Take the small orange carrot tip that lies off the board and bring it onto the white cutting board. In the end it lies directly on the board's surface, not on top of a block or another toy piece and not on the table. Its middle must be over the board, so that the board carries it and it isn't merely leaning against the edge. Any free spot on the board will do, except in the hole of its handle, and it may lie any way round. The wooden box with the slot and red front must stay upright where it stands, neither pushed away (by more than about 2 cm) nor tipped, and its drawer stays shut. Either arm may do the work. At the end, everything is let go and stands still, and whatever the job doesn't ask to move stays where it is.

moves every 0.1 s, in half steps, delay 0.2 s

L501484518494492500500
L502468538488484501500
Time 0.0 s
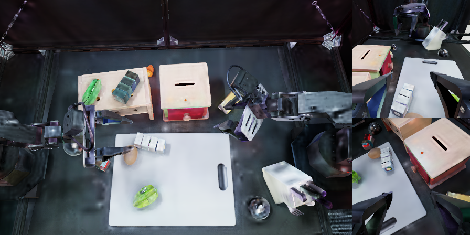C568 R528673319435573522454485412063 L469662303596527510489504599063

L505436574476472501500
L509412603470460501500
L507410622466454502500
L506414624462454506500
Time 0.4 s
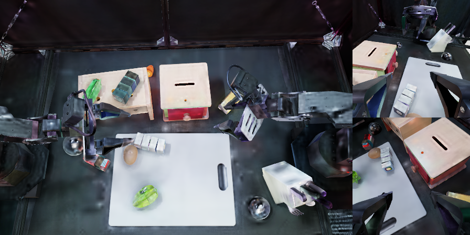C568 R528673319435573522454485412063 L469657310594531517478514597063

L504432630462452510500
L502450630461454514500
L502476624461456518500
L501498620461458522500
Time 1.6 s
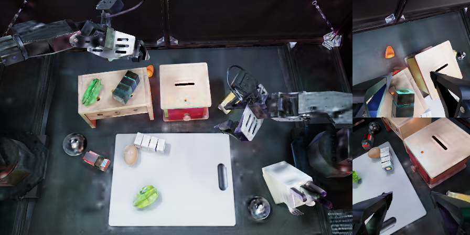C568 R528673319435573522454485412063 L471660362549583528414540532063

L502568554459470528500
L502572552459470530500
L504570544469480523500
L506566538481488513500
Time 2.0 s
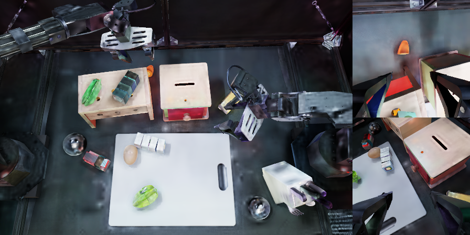C568 R528673319435573522454485412063 L472676371527596509404526506063

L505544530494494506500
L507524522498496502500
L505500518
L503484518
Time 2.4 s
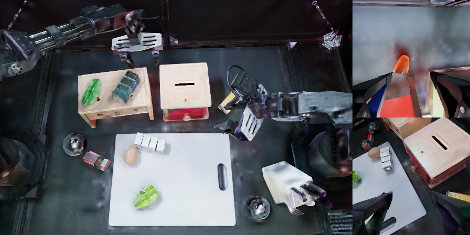C568 R528673319435573522454485412063 L473693376513599494401512494063

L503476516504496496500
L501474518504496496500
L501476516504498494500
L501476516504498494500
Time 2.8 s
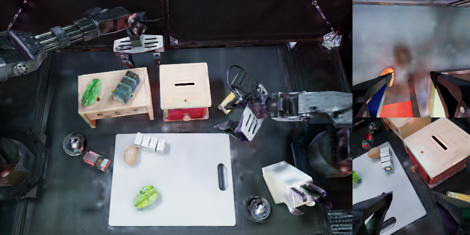C568 R528673320435573522454485412063 L473695376512599493401511494063

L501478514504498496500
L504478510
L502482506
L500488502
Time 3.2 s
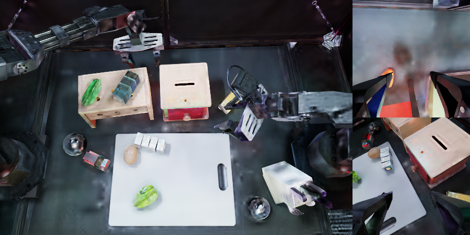C568 R528673320435573522454485412063 L473694377513599494401512493063

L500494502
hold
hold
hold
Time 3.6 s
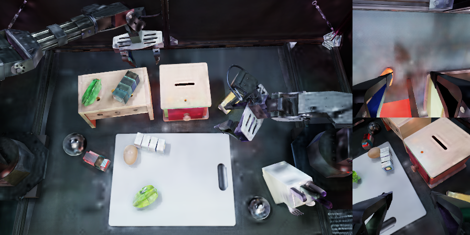C568 R528673320435573522454485412063 L473692378514599495401513493063

L492482496496500504500
L484464491492500506500
L475440485487498511500
L469428481485498513500
L473436483487500511500
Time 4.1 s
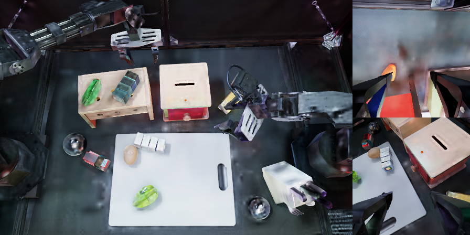C568 R528673320435573522454485412063 L472690377512599493401511493063

L479454487490500510500
L488476493494498506500
L496490496
hold
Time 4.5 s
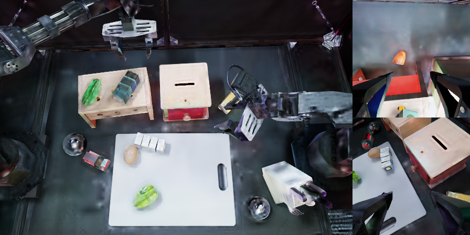C568 R528673320435573522454485412063 L467678375505599485400504492063

hold
hold
L500514492494500498500
L501526484490500496500
L497552476482502493500
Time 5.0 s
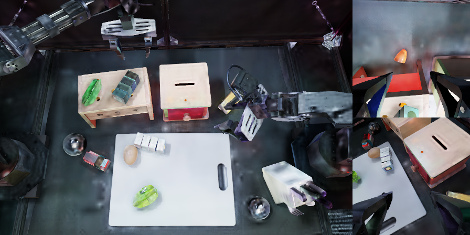C568 R528673320435573522454485412063 L467678375504599484400503492063

L493574468476502493500
L493578470476502493500
L491578476478502495500
L493566482484500499500
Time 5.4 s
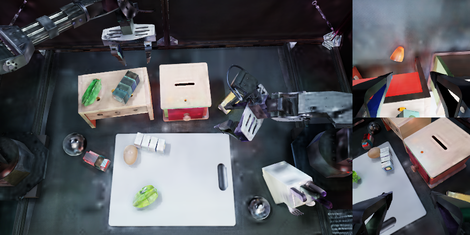C568 R528673320435573522454485412063 L467682372509597478401508492063

L495558484488500501500
L495542486492502504500
L495532486494502504500
L495526488494502504500
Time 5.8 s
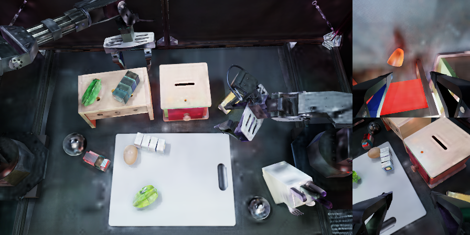C568 R528673320435573522454485412063 L467690371513595471401511492063

L492526490494502504500
L492524490494502504500
L495524488494502504500
L494518490
L496512496
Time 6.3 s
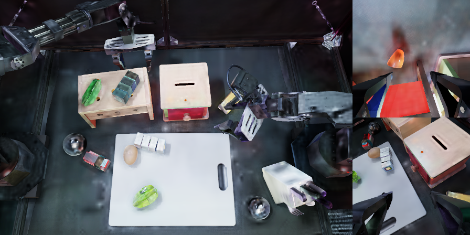C568 R528673320435573522454485412063 L467692370512595470401510492063

L498506498
hold
hold
hold
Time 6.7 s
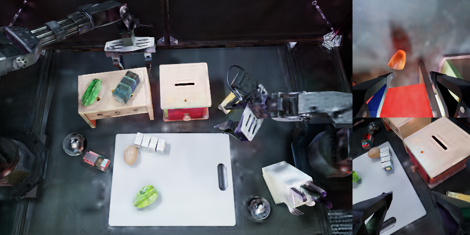C568 R528673320435573522454485412063 L467694369511594468401509492063

L500506498
L500512498
L500516498
L500518498
L502512498
L502514496
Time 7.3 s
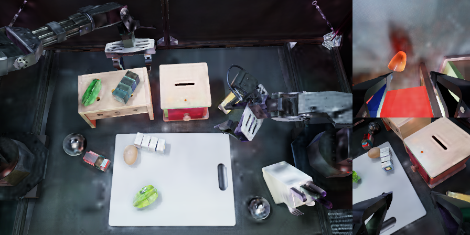C568 R528673320435573522454485412063 L466696369511594468401509492063

L502516496
L504516496
L504516496
L504516496
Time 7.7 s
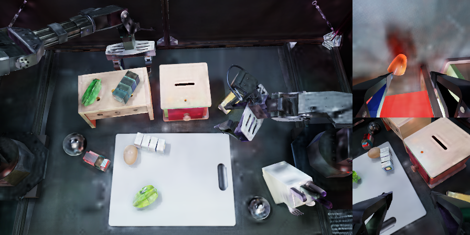C568 R528673320435573522454485412063 L466699369511594468401509492063

L504512496
L502512494
L504512494
L504512494
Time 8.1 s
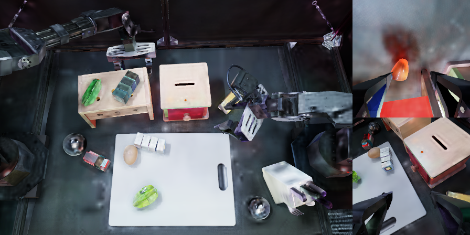C568 R528673320435573522454485412063 L466701369511594468401509492063

L504510494
L504506494500500500495
L504504494500500500495
L504504494500500500492
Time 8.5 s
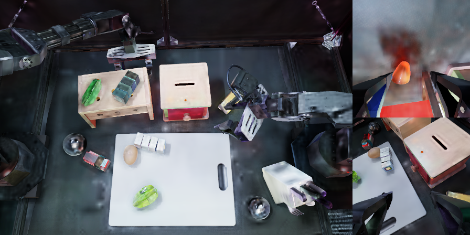C568 R528673320435573522454485412063 L466702369511594468401509492062

L504502494500500500492
L504502494500500500492
L504500496500502500492
L504500496500502500492
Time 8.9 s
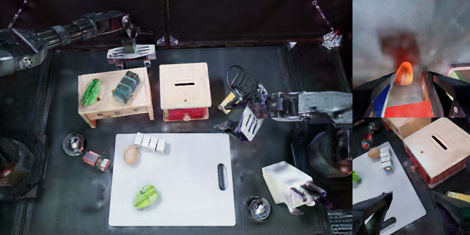C568 R528673320435573522454485412063 L466703369511594468401509491053

L502500498500500500492
L502498500500500500492
L500500500500500500492
L500498500500500500492
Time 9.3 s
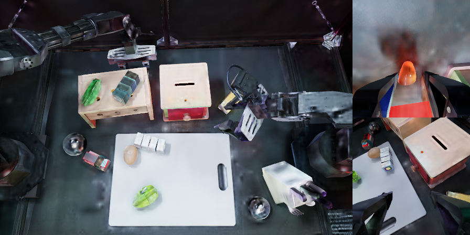C568 R528673320435573522454485412063 L467703368511594468401509492041

L500498500502500500492
L500498500502500500492
L502498500500500500492
L500498500500500500492
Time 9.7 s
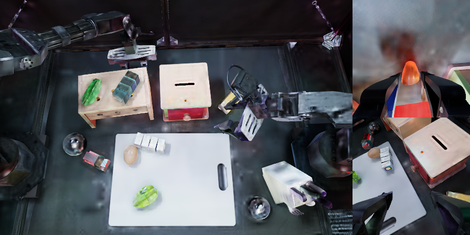C568 R528673320435573522454485412063 L467703368511594468401509492028

L500500502500500500492
L500500502500500500492
L498500502500500500495
L500500500500500500506
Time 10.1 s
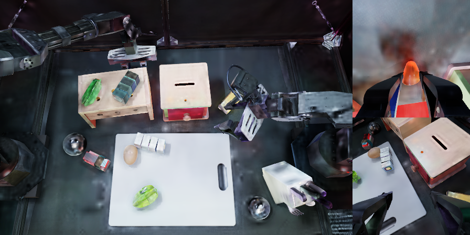C568 R528673320435573522454485412063 L467703368511594468401509492024

hold
L500498502
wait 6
L500488506504500500500
L499476512506500500500
L501450522512498499500
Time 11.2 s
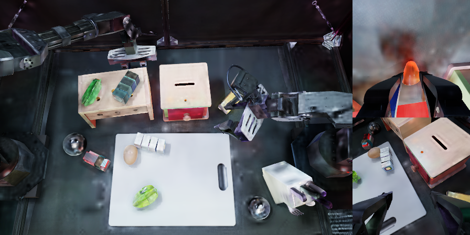C568 R528673320435573522454485412063 L467703368511594468401509492024

L505428528516498497500
L507408530520498497500
L507396528522498499500
L507404520518500499500
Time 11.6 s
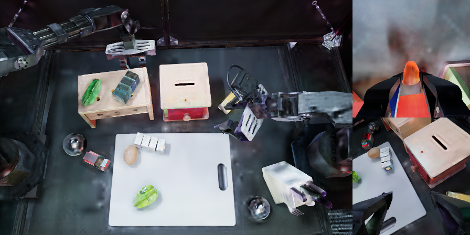C568 R528673320435573522454485412063 L466696371510596473401508491024

L508416510514502499500
L508448502508502498500
L506468502
L506484502
